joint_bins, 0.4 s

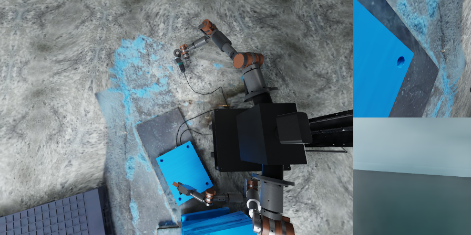R joints -71 23 27 -57 56 37 90, 383 -850 91, 16 -41 -90, -93 -38 0, 57. L joints -67 -106 88 -119 -11 43 -62, 443 341 218, 77 -32 -56, 52 -22 83, 67. Camera 444 62 1497, -1 -21 -98, -100 3 0

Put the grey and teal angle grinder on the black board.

131 125 125 110 113 132 139 57 128 128 128 128 128 128 128 232
